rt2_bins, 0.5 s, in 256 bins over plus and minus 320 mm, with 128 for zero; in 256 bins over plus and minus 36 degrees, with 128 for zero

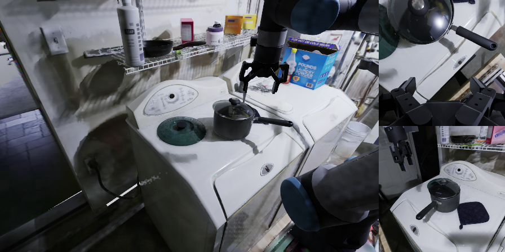R 360 -30 289, 2 -7 -100, -71 -70 4, 85. Camera 27 532 567, 64 -50 -58, -61 -79 1

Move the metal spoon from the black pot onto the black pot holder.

0 169 90 108 89 95 89 0
